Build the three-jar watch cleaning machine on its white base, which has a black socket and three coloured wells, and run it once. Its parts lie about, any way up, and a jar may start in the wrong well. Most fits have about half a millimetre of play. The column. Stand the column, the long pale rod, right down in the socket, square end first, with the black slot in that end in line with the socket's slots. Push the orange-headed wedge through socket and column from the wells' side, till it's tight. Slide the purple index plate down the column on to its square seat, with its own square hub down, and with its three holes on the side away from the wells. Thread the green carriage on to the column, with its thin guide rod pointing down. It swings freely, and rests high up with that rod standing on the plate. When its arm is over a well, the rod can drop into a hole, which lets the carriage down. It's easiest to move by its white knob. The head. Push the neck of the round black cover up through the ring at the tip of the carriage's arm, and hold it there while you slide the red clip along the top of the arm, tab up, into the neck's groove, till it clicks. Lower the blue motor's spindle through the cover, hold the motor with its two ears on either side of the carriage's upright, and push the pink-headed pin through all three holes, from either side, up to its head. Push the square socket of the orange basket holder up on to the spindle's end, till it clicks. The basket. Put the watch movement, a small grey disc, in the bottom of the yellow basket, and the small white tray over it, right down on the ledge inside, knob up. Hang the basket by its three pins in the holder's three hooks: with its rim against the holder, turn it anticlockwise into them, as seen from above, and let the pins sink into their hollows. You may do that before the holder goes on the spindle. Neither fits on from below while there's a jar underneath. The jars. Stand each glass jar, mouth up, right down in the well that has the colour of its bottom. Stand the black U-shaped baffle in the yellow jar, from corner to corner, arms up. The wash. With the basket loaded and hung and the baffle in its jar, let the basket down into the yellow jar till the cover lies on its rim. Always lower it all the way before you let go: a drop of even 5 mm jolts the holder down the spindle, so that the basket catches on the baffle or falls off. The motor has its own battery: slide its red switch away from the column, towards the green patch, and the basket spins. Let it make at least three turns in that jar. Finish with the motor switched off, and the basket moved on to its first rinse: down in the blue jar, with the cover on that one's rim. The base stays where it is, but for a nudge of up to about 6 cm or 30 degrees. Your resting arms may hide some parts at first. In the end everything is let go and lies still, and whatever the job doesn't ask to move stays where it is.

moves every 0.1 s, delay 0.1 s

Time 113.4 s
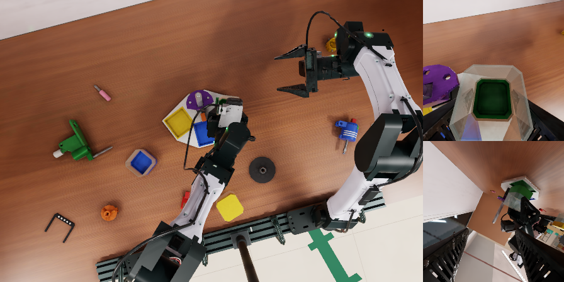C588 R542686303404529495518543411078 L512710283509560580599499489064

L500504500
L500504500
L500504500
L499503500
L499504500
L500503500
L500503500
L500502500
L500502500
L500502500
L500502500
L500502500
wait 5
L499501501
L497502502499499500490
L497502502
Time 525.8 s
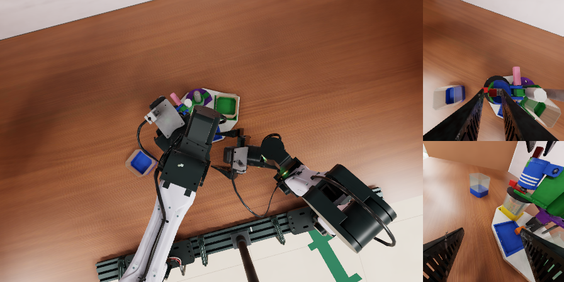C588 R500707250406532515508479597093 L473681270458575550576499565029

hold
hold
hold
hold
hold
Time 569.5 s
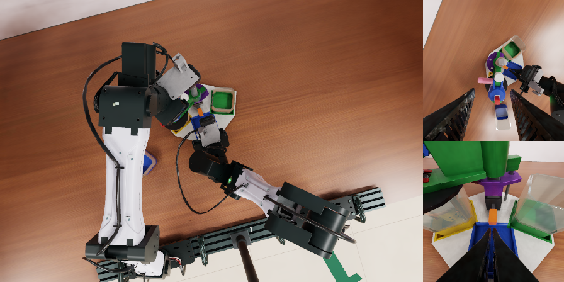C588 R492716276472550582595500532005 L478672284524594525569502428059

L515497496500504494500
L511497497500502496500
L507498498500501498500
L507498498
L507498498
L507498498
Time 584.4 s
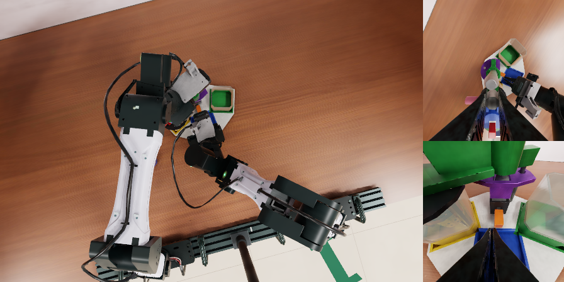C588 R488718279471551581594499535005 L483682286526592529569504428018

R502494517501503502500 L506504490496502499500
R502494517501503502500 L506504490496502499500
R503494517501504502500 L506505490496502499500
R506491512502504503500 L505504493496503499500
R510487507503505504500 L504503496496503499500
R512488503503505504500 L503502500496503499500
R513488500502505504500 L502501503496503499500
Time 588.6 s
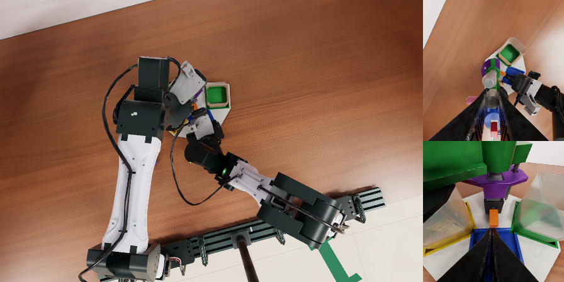C588 R487718281470551581593496537004 L481681285521592534573508432019

R492497523500501504500 L520508481492507495500
R493497523500501505500 L520508481492508495500
R499493514501502505500 L518507487492508495500
R505490506501503506500 L516506493492508495500
R508491500501503506500 L514505499492508495500
R511493495500503505500 L513506507494508495500
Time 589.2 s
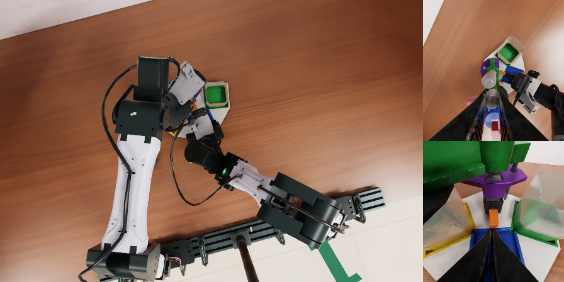C588 R487718280469551580593497538004 L480681285521593532573507432019

R511493494500502503500 L514505507497508495500
R509495492500500501500 L514505507498507495500
R506496494 L514505504498506495500
R504496497 L514505504499506495500
R501495499 L514505504499506495500
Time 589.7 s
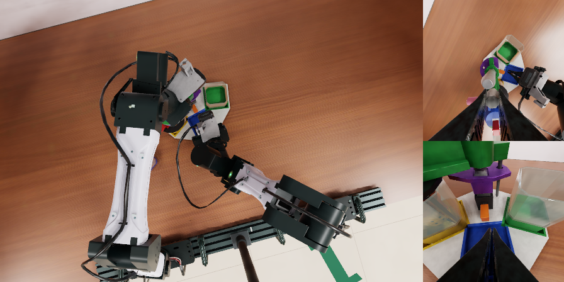C588 R491718279469551580593499536004 L480681285521594528572504430019

R500494500 L514505504498506495500
R500494500 L514505504498506495500
R500494500 L514505504499506495500
R500494500 L514505504499506495500
R500494500 L514505504499506495500
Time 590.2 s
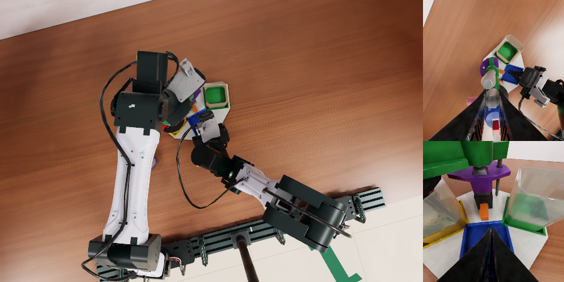C588 R491718278469551580593499536004 L480681285521594528571504430019

R500495500 L514505504499506495500
R501497500 L514505504499505495500
L514505504499505495500
L514505504498505495500
L514505504499505495500
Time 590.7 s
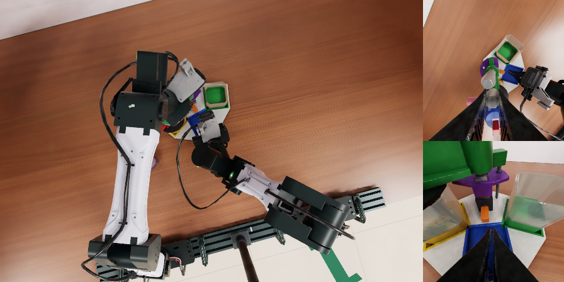C588 R491716278469550581593500536004 L480681285522594528571504430019

L514505504499505495500
L514505503499505495500
L514505504499504495500
R503497492 L514505504499504495500
R506494485500501500500 L514505504499504495500
R509488479 L514505504499504495500
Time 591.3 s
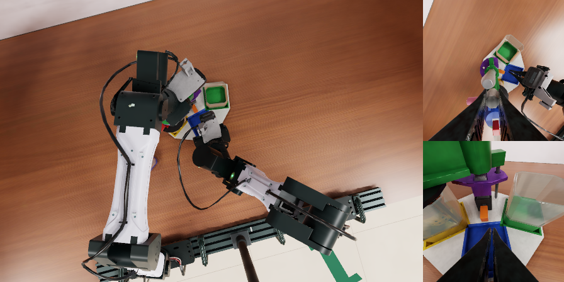C588 R492716277469550581593499536004 L480681285522594527571504429019

R510484476 L514505504499504495500
R513480476 L513505503499504495500
R513478476 L512504502499504495500
R512480478 L515502497499506496500
R511482480 L519501493499509496500
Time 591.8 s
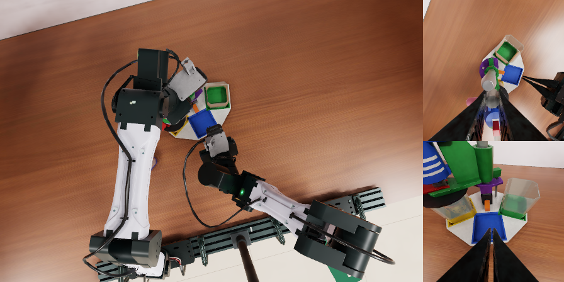C588 R497707268469550581593499537004 L481682286524594526569503428019

R509487485 L520501491499510496500
R507491489 L521501489498511496500
R504497494 L522502487498511496500
R503502496 L523502486498511496500
R502504497 L522502484497511496500
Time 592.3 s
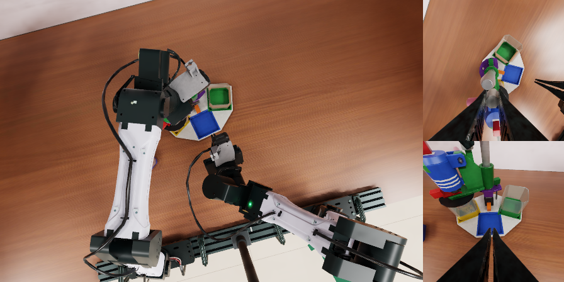C588 R500701263468549581593501536004 L483682285526593526563503423019

R501504497 L521502483497510497500
R500504498 L520502482497510497500
R500504498 L519502481497510497500
R500503498 L519502479496510497500
R500503498 L520501478496510498500
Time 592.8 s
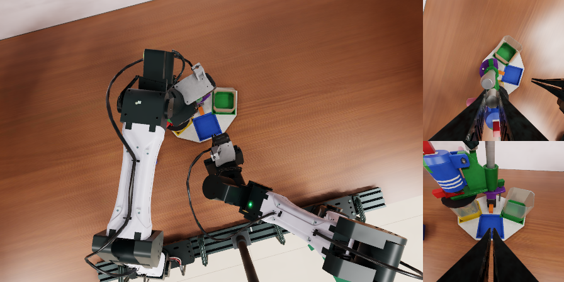C588 R500701263469549581594501535004 L486682285529593524557503418019

R500503498 L518501478496509498500
R500503498 L516501479497509499500
R500503498 L514501479496507499500
R500503498 L512501480496506499500
R500502499 L511501481496504499500
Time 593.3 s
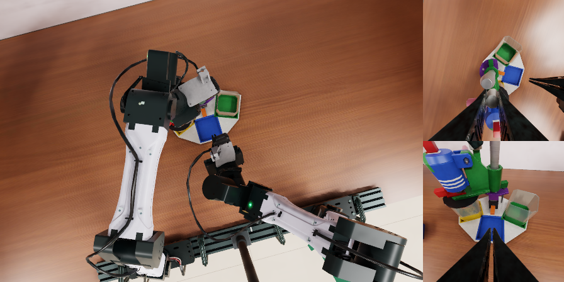C588 R500702262469549581593500535004 L488682284531592523551504414019

R500502499 L510501481496504499500
R500502500 L510501481496504499500
R500502500 L510501481496503499500
R500502500 L510501482496503499500
R500502500 L509501482496503500500
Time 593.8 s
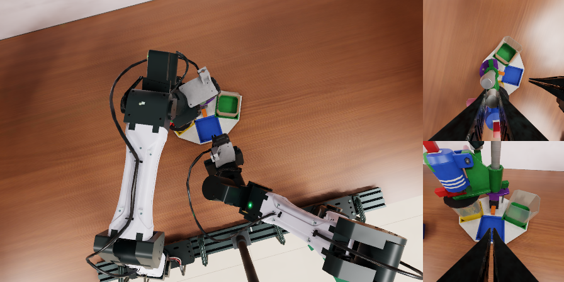C588 R500702262469549581594500535004 L488682284532592523550504414019

R500502500 L509501482496503500500
R500502500 L509501482496503500500
R500502500 L509501482496503500500
R500502500 L509501482496503500500
R500502500 L508501484496502500500
R500502500 L504501488497501500500
L499501493
L496500497
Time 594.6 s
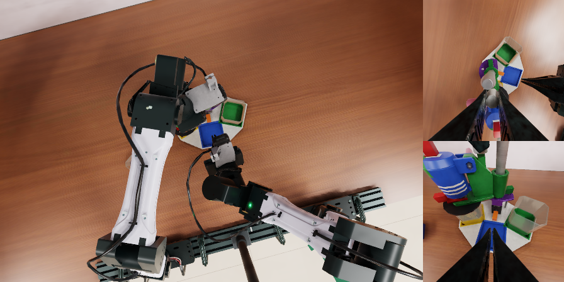C588 R500702262469549581594500535004 L492682280533592520547502412019

L495500498
L495500498
L495500498
L495500498
L495500498
L495500498
L495500498
L495500498
L495500498
L495500499
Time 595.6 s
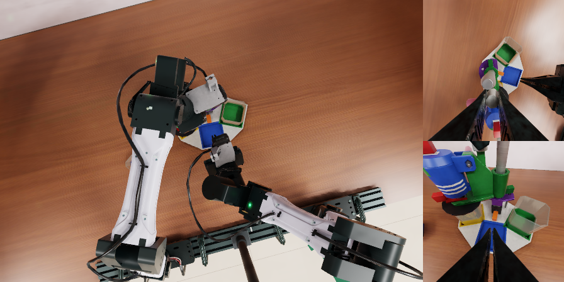C588 R500702262469550581594500535004 L492682280533592519547502411019

L495500500
L495500501
L495500501
L495500501
R495494502499494496508 L497501503500498500510
R491487504499488493508 L499501505500499500509
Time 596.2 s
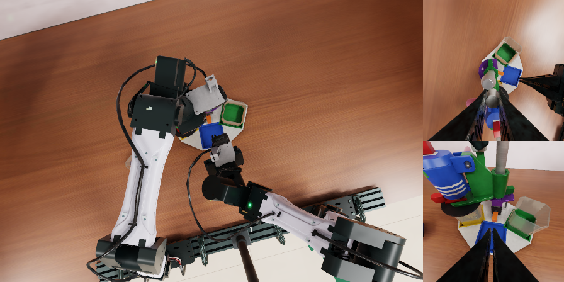C588 R500703262470550581593499536006 L492682279534592518546501411021

R489483503498482488515 L498501506501499501505
R487476503497477487511 L497501509
R487473502497474485516 L495484509504499501500
R486474500497472485511 L492468509505499500500
R486475499497471484516 L481459511507497500530
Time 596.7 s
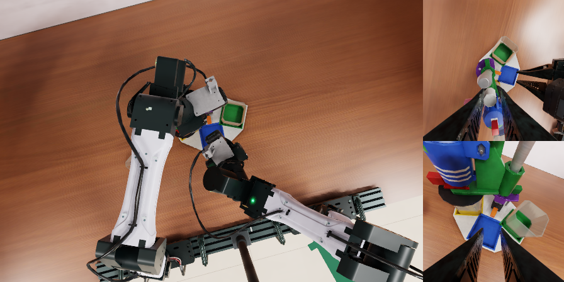C588 R501703262468563571582480554031 L492681277534593515546498411028

R486476498497471484511 L471459515508495499529
R487481499496471483507 L448468519509489502516
R488486499496471483500 L426473525510483506500
R489486500496471483500 L414493522507479507500
R490488500496471482500 L412507519505479508500
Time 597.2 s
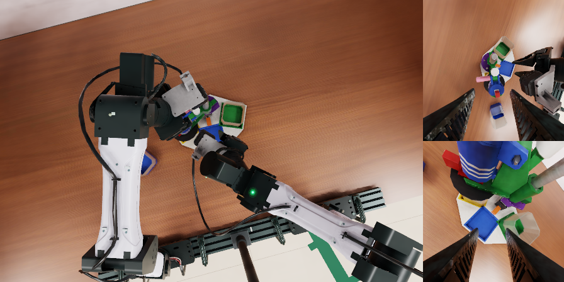C588 R501701260470578555552465578045 L480668275537591517555493417060

R490489500495471482500 L413519517503479508500
R489489501495471483500 L415524517501480508500
R490493501495472484500 L426518516502483509500
R491497501495472484500 L435515516502485509500
R492501501495473484500 L447514516502488509500
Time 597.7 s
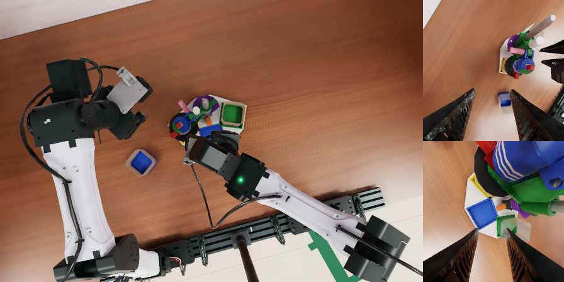C588 R502700258482590540512462592045 L454671276532591526574493433060

R492503501495473485500 L453513517502490509500
R491508504496477488500 L461513517502492509500
R491511506497481492500 L467513517502494509500
R496517504497487495500 L472510512501495509500
R502521503496492497500 L474509506501495509500
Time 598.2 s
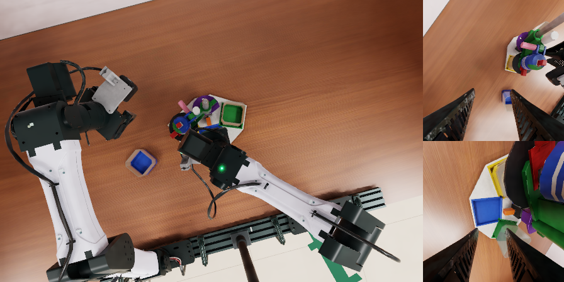C588 R501706258493595531478468592045 L448671277530591529577494437060

R500511502497496500500 L474509506501495509500
R502504498498498501500 L474508507501495509500
R500500497498498502500 L473503510503495509500
R500500497498498502500 L473502510503495509500
R499499498498498502500 L473502510503495509500
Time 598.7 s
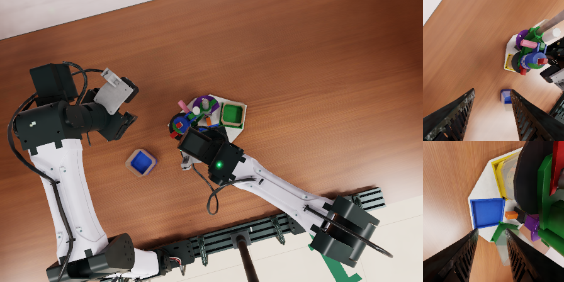C588 R501709259494595531474468591045 L448673276531591527577492437060

R500499497498499502500 L473502510503495509500
R500499497497499502500 L473502510503495509500
R499499497497499502500 L473502510503495509500
R499499497497499502500 L477502509502496508500
R499499497498499502500 L484502507501497507500
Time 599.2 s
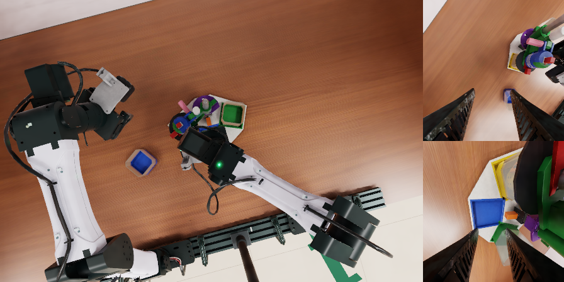C588 R501709259494595531474468591045 L445673277527592529579496439060

R499499498498499502500 L491503506501499504500
R500499498498499502500 L493504505500499503500
R500499498497499502500 L495504504
R499499497497499502500 L495504504
R499499497497499502500 L495504504
R499499498498499502500 L495503504
R499499498498499502500 L495503504
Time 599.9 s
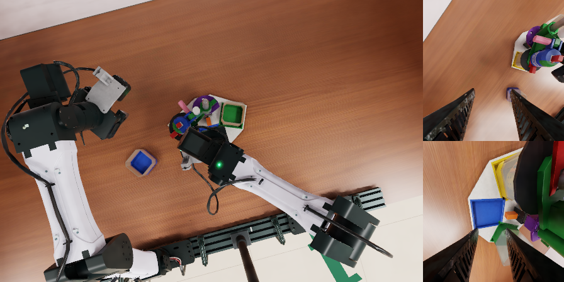C588 R501709259494595531474468591045 L443673277524592530580499440060

R499499497498499502500 L496503504
R499499497497499502500 L496504504
R499499497497499502500 L496504504
R499499497497499502500 L497505503
R499499497498499502500 L497506503
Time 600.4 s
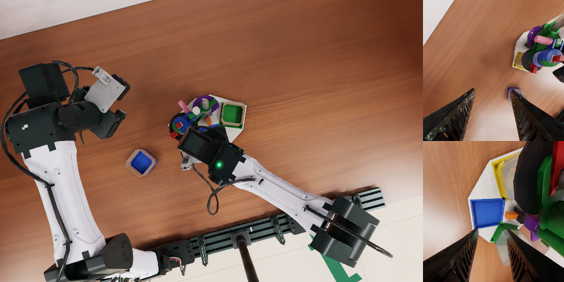C588 R501709259494595531474468591045 L442672277523592531580500440060

R499499498498499502500 L497506503
R503513501497498501500 L498506503
R506528504496497499500 L498505503
R508532503495497498500 L498506503
R508531502495496497500 L498506503
R504521501496497499500 L498506503
R501515501496498501500 L498505503
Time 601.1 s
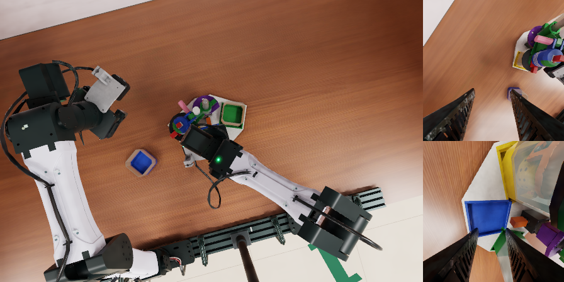C588 R502717261495595531471469591045 L442672277523592531580500440060

R502514501496499501500 L498505503
R502515501496499501500 L498505502
R500507499497498502500 L498504502
R499500497498498503500 L498504502
R501500496497498502500 L498504502
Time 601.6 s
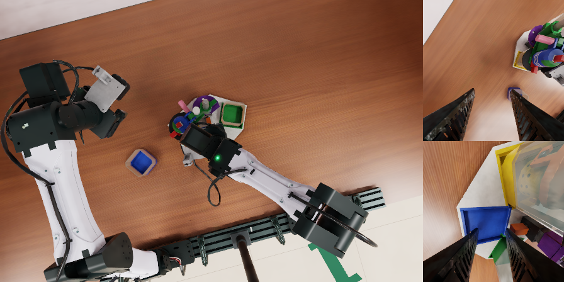C588 R501719261492595531470468590045 L442673278523593530580500440060

R501500497497499502500 L498504502
R502500497498499502500 L499503502
R502500497498499502500 L499503501
R502500497498499501500 L499502501
R502499497 L499502501
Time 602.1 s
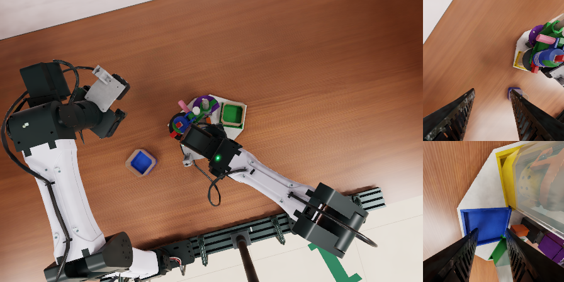C588 R500719261491595531470468590045 L442673278523593530580500440060

R502499497 L499502501
R502499497 L499502501
R502499497 L499502501
R502499498 L499502501
R502499497 L499502501
R502499498 L499502501
R502499498
R502499498
R502498498
